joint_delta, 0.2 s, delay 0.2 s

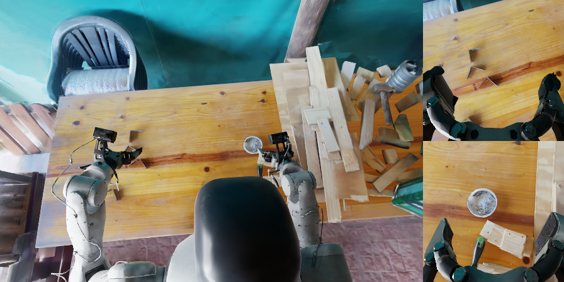R joints -89 -75 92 -127 -73 1 63, 459 -243 146, 82 13 -56, 14 -99 -3, 120. L joints 81 -51 -110 -126 35 -4 -74, 457 337 288, 79 -24 -57, -29 -96 1, 120. Camera 79 30 1180, 38 -2 -92, -8 -100 -2

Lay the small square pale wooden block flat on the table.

R491557529496572414545448
